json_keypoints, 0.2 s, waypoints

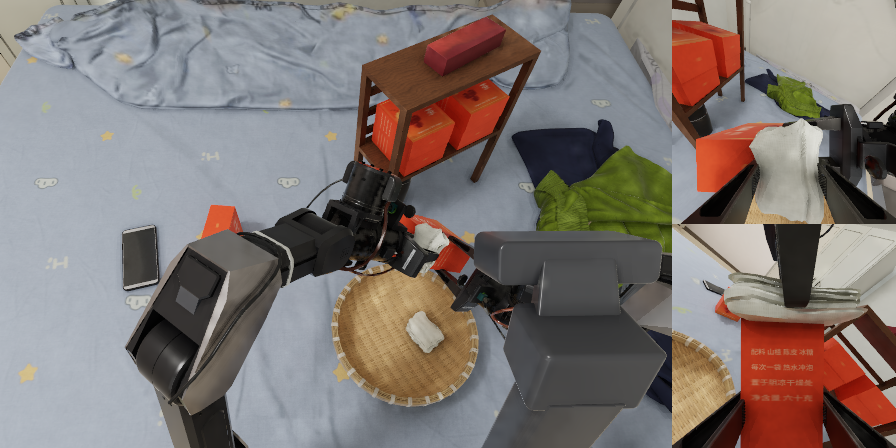R 340 -25 229, 82 48 -31, 53 -45 72, 49. L 328 30 280, 24 -73 -63, -81 -51 28, 44. Camera 0 194 876, 53 -4 -85, -4 -100 2
{"right": {"points": [240.9, -82.9, 266.0, 321.3, -9.7, 204.7, 357.8, -40.8, 253.7]}, "left": {"points": [299.4, 118.0, 355.9, 302.5, 13.7, 288.7, 354.5, 46.4, 270.8]}}

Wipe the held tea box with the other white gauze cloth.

{"right": {"points": [241.7, -83.5, 266.7, 333.9, -19.9, 221.9, 347.0, -31.3, 239.5]}, "left": {"points": [308.6, 122.8, 349.1, 326.9, 28.9, 275.9, 343.3, 38.7, 270.1]}}
